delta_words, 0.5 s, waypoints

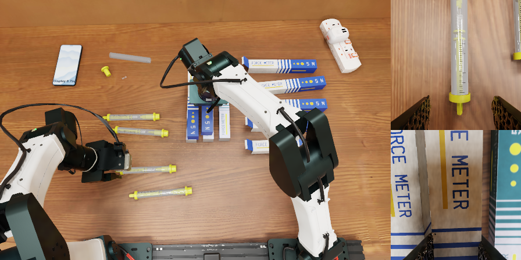R 25 732 358, -2 97 24, 100 2 -1, 32. L -224 742 156, 42 91 1, 3 0 -100, 50. Camera 801, -1 94 34, 100 1 0

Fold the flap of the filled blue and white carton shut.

R right 6 down 13 near 7 tipnear 2 tipright 1 close 2 L tipaway 0 open 1
